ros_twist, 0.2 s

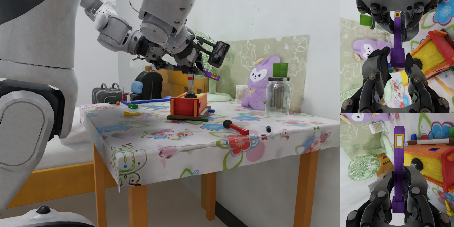R 424 -65 169, 73 43 -54, -53 -15 -84, 14. L 383 -12 187, 77 -49 -41, -54 -14 -83, 23. Camera -22 -813 207, 41 89 -20, 91 -42 0

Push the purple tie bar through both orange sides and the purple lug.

right_twist: {linear: {x: 0.000, y: 0.000, z: 0.000}, angular: {x: 0.00, y: 0.00, z: 0.00}}
right_gripper: {position: 0.000}
left_twist: {linear: {x: 0.000, y: 0.000, z: 0.000}, angular: {x: 0.00, y: 0.00, z: 0.00}}
left_gripper: {position: 0.010}
